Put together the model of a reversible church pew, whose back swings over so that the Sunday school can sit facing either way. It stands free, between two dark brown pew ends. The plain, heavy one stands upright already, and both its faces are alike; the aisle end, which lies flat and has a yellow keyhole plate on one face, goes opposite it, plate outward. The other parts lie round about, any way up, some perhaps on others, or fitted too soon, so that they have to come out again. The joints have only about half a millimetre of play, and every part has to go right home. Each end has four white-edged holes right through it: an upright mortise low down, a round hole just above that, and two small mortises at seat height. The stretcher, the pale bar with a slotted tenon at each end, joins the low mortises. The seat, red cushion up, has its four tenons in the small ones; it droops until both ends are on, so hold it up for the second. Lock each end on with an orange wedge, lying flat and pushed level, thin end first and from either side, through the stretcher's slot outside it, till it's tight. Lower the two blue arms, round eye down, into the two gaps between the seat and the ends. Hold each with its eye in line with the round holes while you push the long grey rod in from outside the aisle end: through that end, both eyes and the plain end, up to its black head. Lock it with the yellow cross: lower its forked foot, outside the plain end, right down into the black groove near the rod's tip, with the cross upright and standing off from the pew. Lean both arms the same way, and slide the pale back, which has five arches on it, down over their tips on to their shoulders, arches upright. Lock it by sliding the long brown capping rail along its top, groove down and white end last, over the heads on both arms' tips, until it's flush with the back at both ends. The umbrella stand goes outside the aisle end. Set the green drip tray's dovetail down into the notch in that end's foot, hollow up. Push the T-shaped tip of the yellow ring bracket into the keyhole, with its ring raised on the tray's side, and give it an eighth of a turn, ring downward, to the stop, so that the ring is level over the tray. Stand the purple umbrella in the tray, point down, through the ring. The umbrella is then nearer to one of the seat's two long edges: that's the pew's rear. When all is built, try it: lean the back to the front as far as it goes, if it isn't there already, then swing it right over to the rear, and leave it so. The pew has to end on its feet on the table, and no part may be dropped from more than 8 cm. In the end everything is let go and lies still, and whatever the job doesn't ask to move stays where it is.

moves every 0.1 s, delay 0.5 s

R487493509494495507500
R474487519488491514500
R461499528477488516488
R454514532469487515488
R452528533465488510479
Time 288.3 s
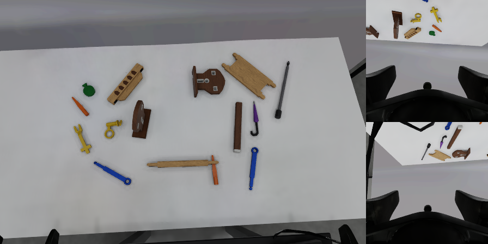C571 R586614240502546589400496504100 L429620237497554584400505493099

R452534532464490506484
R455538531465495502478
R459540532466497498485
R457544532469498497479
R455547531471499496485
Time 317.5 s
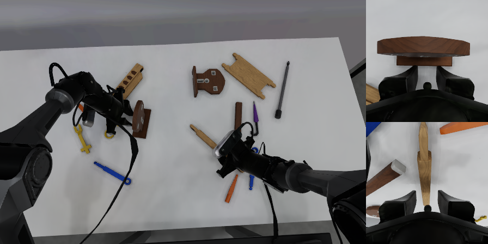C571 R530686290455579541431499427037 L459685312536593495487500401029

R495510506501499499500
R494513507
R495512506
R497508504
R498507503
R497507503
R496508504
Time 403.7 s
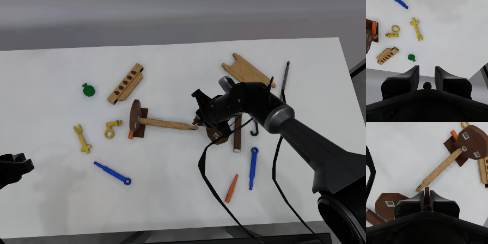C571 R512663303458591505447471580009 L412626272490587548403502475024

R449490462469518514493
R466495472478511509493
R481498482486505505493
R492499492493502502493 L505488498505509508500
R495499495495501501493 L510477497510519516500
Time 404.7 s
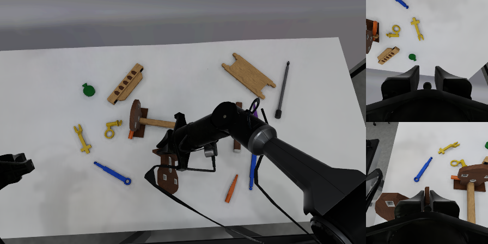C571 R487656282432572486495514599009 L414623272489585552402499482024

R498499499 L532501488510536523500
L533503488510536523500
L534505488511537523500
L535507488511536522500
L536508489511536521500
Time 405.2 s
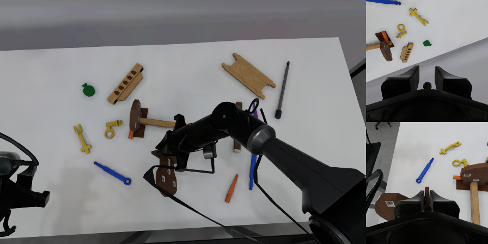C571 R486656281431571484496518598009 L426618268493574567410467527024

L536509489511536521500
L536510489511537521500
L537512488510537522500
L537513488510537522500
L537514489510536522500
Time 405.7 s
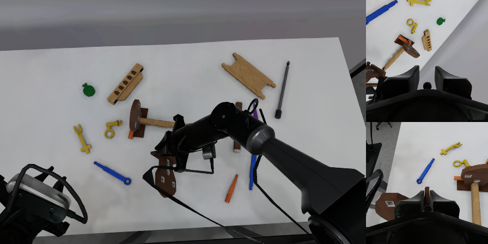C571 R486656281431570484496518598009 L441621264509567574448440561024

L538518490509535523500
L538521490508535525500
L538523490507535525500
L538525491507535526500
L538526492508535526500
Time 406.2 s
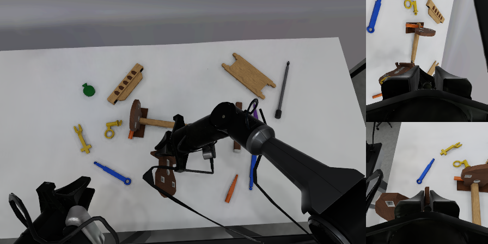C571 R486656281431570484496518598009 L457624260528564572503425566024

L539527495508534526500
L539526497508534525500
L536529503506531524500
L532531507505528523500
L521521505504518515500
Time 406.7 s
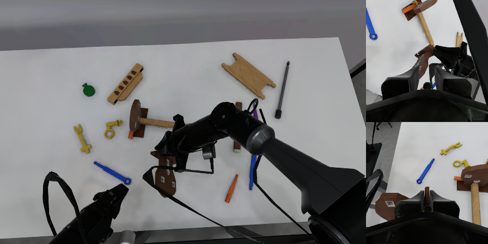C571 R486656281431570484496518598009 L473635256534572560558434547024

L512508502503510506500
L506501500502505501500
L504499499502503500500
L504499499501503500500
L503499499
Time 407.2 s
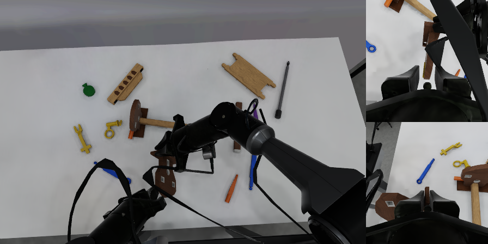C571 R486656281431570484496518598009 L485648257529581550588457519024

L503500499
hold
hold
hold
hold
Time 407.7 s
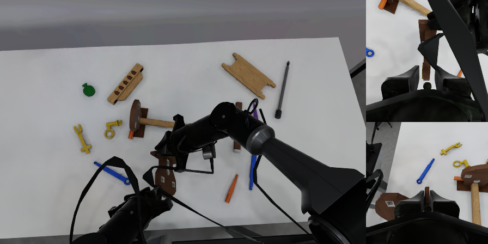C571 R486656281431570484496518598009 L487649258529582550591460513024

hold
L502507503
L504512505
L504515506
L502514505501499500500
L500513505
L498512504
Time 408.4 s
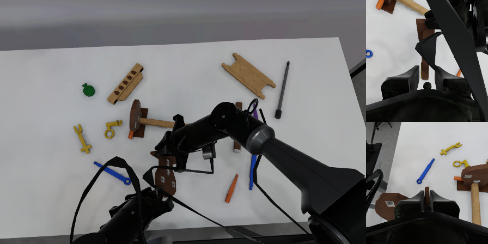C571 R486656281431570484496518598009 L487649258530582550591460512024

L497512504
R500498498 L497512504
R499496497 L497513504
R498496495 L496512502
R497495494 L495510500
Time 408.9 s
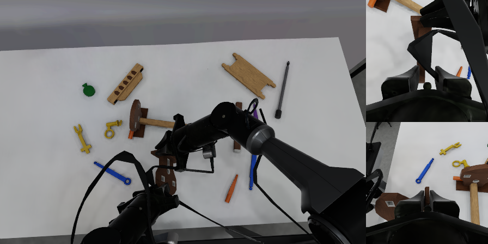C571 R486657281431571484495517598009 L490653260531580551591459510024

R496495493497500501493 L494508499
R496495493497499501493 L494508499
R496495493497499501493 L494508499
R496495493 L494508499498499502476
R496495494 L494508499498499502476
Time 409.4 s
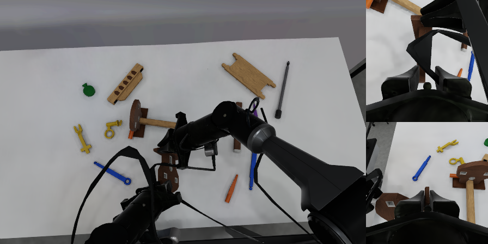C571 R487658283432572486496515599009 L492655261531580552590458509024

R496495494 L496506500499499501490
R495496494 L498503501
R496496495 L498503500
R496496495 L498504500
R496497495 L498504501
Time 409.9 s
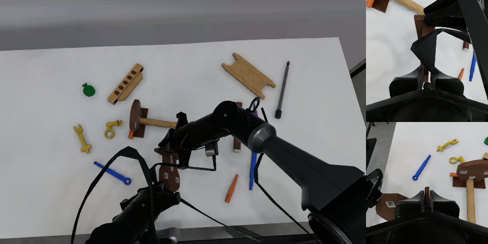C571 R488658283432572486497516599009 L491656261530581551591459510000

R496497494 L497503501
R496497494 L497503501
R496497494 L498504501
R496497494 L498504501
R496497494 L498504500
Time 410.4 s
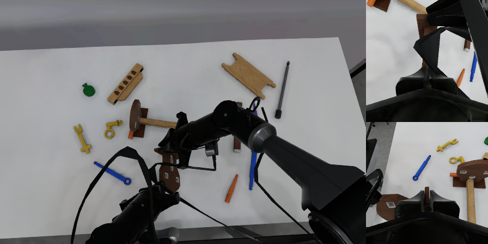C571 R488658283432572486497516599009 L491656261530580551590459511000

R496497494 L498503501
R496497494 L498503501
R496497494 L497503501
R496497494 L498503501
R496497494 L498504500
R496497494 L498503500
R496497494 L497503501
R496497494 L496499498
R496497494 L494494496
R496497495 L493490494499500501530
R497497497 L491487493500500501530
L491492496500499502530
R504500504 L490498500500498503513
R506502507503500499493 L488502502500497504505
R506502508503501499493 L487504503500497504500
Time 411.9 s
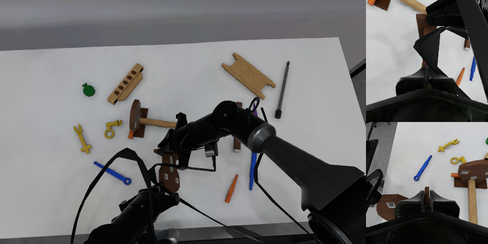C571 R487658282432572485497518598009 L491655260531581550590458511005

R505503507503501499493 L487504503500497504500
R505503507 L487504503500497504500
R505503506 L488504502500497503500
R504504505 L492503501500498502500
R503507506 L497501499
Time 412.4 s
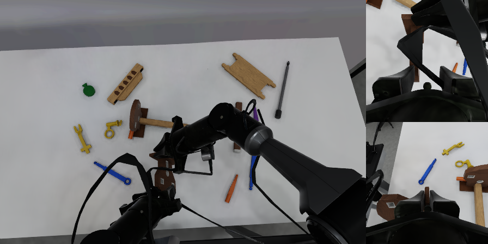C571 R485656280431570482495520598009 L492651258535580549590456508039

R503510507502502498493 L503498499
R503509506502502498493 L504498499
R503508506 L504497499
R502507504 L504498499
R501505502 L503498499
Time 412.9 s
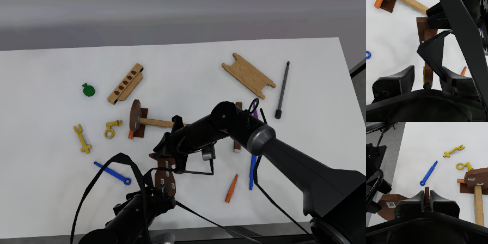C571 R485654279430569481494520598009 L488653259528582551591461511039

R501504501 L503499499
R501502501
hold
hold
hold
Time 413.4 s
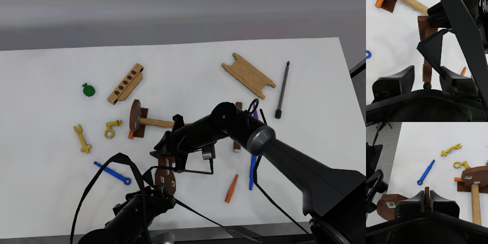C571 R485656281431570484496519598009 L488653259529581551591460512039

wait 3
L501504501501499501500
L502507503
L502509503
L501512503501499501500
L501512503
L501512503501499501500
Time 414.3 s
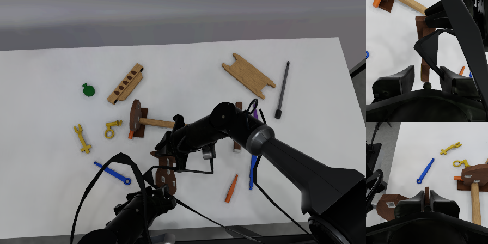C571 R485656281431571484496519598009 L489653259530581551591459511039

L501510502
L500508501
L500506500
L499505500
L499505500
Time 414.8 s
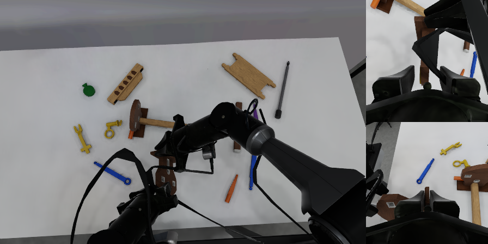C571 R485656281431571484496518598009 L490655260530579553590459511039

L498504500
L498504500
L498503500
L499503500500500501461
L499502500500500501461
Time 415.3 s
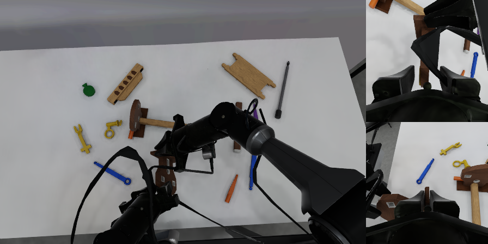C571 R485656281431571484496518598009 L490656261530579554590458511039

L499501500500499501476
L500499500501499500488
L500499500501500500488
L501499500500500500488
hold
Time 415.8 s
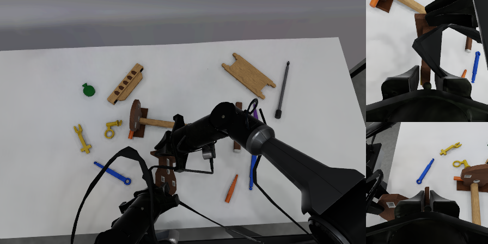C571 R485656281431571484496518598009 L490657260529580553591460511013

hold
hold
hold
R500500500500500500520
R500500500500500500520
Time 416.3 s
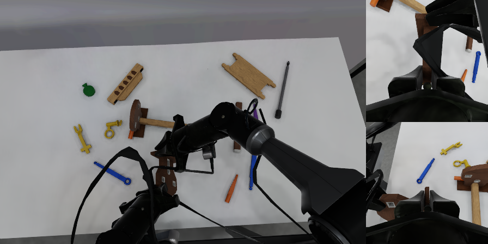C571 R486656281431571484495518598009 L490657260529580553591460511013

R500499500500500500514
hold
hold
hold
hold
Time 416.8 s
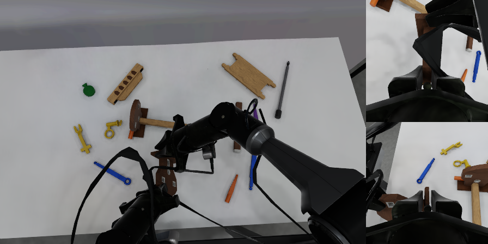C571 R485656281431571484495518598020 L490658260529580553591460511013

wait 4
R511489502
R523478504
R530473507512497496500 L502496501494492489490
R533474508524493491500 L504492501488485480490
R535483510534490486500 L507492501482479473490
R538491515538489482500 L511494499479478470490
R542499520539488480500 L512498499477478470490
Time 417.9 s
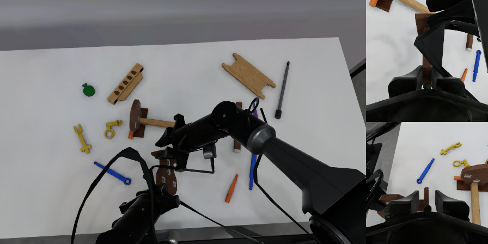C571 R488654282431570484496519598028 L490657260529580553591460510013

R544504523539487478500 L513500499476478471490
R546507525538485476511 L514503498474478472490
R546508527537484475511 L514507497472478473490
R548510529535482474517 L514509497471478474490
R549511531533480473513 L514510498470478474490
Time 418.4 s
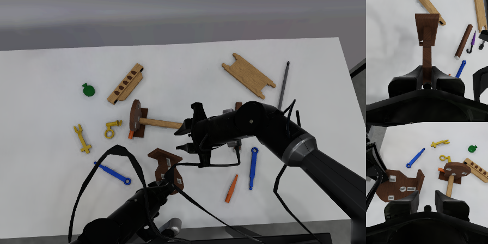C571 R503645288444582508485480597028 L492655263540579547568440543013

R552513534532478472519 L514510498469478474490
R554514536531477472514 L514510498469479474490
R555517538529474471521 L514511498469479475490
R556520539526473471515 L514512498469479475490
R556526540523471472522 L511514498468479477490
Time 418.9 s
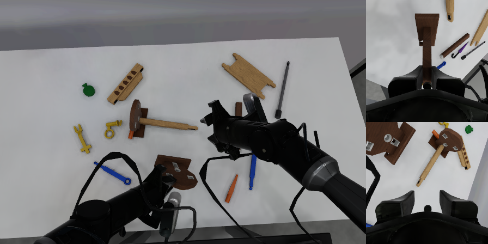C571 R522650298466586538453449572049 L496657264555575536525444579013

R556530540521470473516 L510514498468479478490
R552532540519467478516 L506509497478486484490
R549534540518465481509 L504502497489492490490
R543535541519463484500 L502498497496497495490
R538534542521461486500 L501497496498499497490
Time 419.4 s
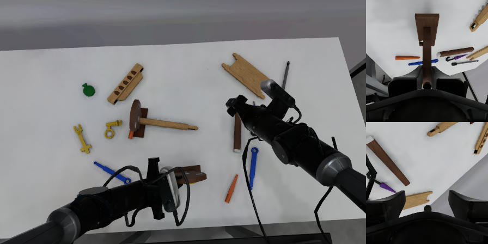C571 R544656313479578560420451536080 L500663266567569527487475596013

R528532540522459488500 L501498495499500497490
R520531537523458490500 L501498495499500497490
R504529531523458491500 L501498496
R492527526522459491500 L500499498
R487517513515472494500
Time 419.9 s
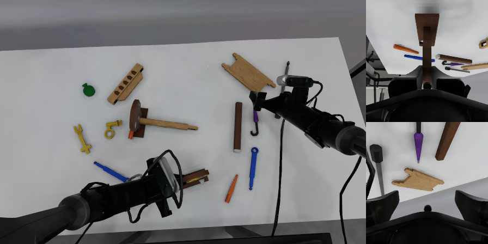C571 R570673333470566569405475483099 L502667266573564524470499595013

R486507502508484497500
R490501497503492500500
R492499498502495501500
R492500498502496501500
R492501497501497501500
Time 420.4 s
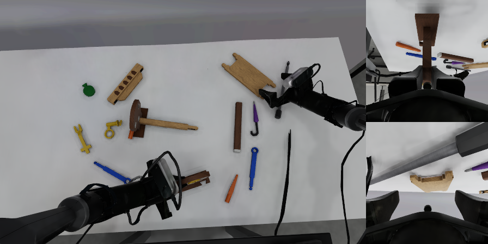C571 R576684347445552565422496437099 L502666265575562524469501595013

R494501497
R496501498
R497501498
R498501499
hold
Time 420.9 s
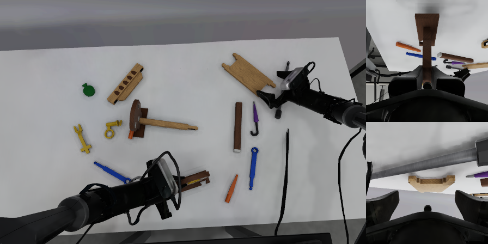C571 R574685348440550562428500431099 L502666265575562524469501595013

hold
hold
hold
L500504501
L500507502
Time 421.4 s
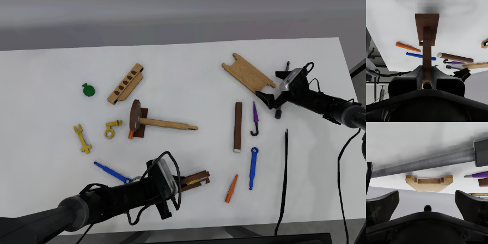C571 R573685347439549562429500429099 L502666265575562524469501595013

L499509502
L499508503501499501490
L500506503
L500506502
L501506501
L501504500
L501502500
hold
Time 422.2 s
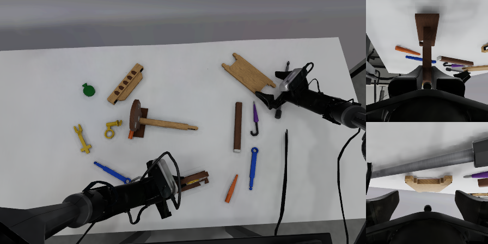C571 R573685347439549562429500429099 L502669265574563524469501595013

hold
hold
L501500500501500500518
L501500500501500500518
L501500499500501500513
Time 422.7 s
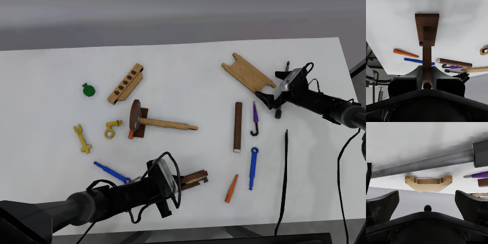C571 R573685347439549562429500429099 L501671266574563524469500595013

L500501498
L500501498
L500501498
hold
hold
hold
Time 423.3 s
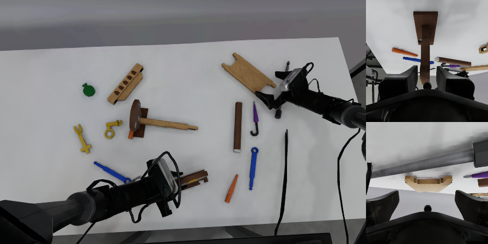C571 R573685347439549562429500429099 L502671266574562526468499595029

hold
hold
hold
R499502501 L488492497
R497503502 L476483494
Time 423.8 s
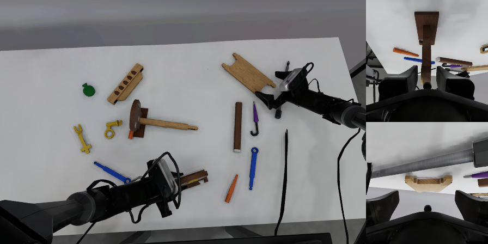C571 R573685347439549562429500429099 L502671266575562525469500595029

R497502502 L464469496506493503500
R499500503 L457460499512488507500
R501499504 L449457506515480509500
R502498504 L443458514515475508500
R502498504 L438460518513471507500
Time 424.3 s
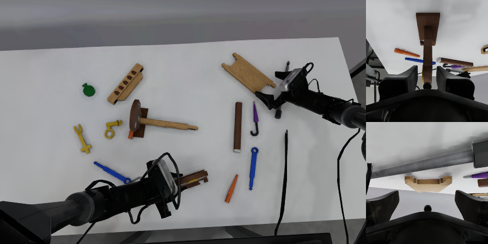C571 R573686347439550561429500429099 L500670265574562524469500595029

R502497504 L436462520512470505500
R502498504 L434465520508468503500
R502498503 L434467519505467502500
R501499502 L433468518501466500500
L433467520499464498500
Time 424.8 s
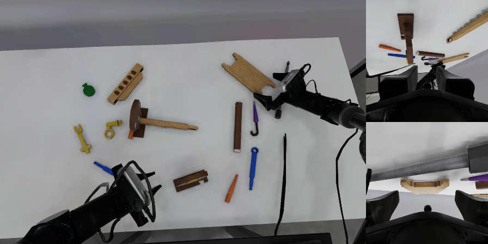C571 R572687347438550561430499429099 L479651267558562553449478583029

L434465520495463495500
L434466518492462492500
L436470514488463490500
L438473510485465489500
L443480503482467487500
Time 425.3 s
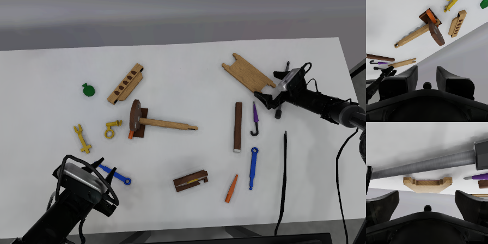C571 R572686348439550561429500429099 L451637274524560577419469550029

L448487498480469485500
L461500486478474483500
L473508477479478482500
L487509481486487488500
L496504490493494493500
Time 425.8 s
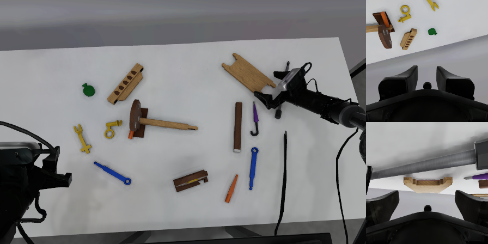C571 R572686348439550561429500429099 L426625279494568573402483507029

L500500498498499497500
L501498501
L501498502
L500498502
L500498502
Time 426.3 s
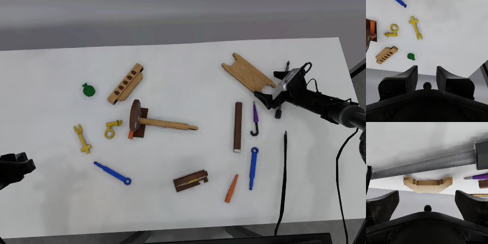C571 R572686348439550561429500429099 L412626272489587549403501476029

hold
hold
hold
hold
R496505504500499501500
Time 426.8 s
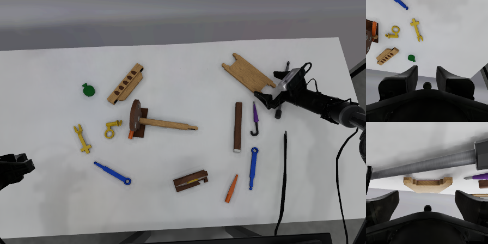C571 R572686348439550561429500429099 L412626272490587548403503475029

R492509507
R490510508
R490509506
R494505504
R496504504
R496504505
